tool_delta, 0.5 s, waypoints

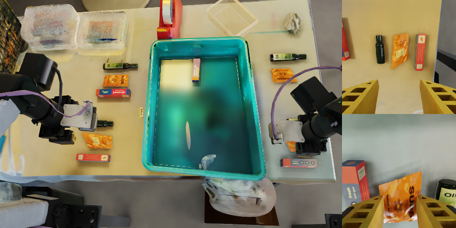R 250 821 212, -13 99 0, 3 1 100, 34. L -335 710 240, 16 99 -1, -5 -1 -100, 48. Camera 846, -11 93 35, 99 12 0

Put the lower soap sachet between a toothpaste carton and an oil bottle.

R504501478500500501514 L500500501499500500502
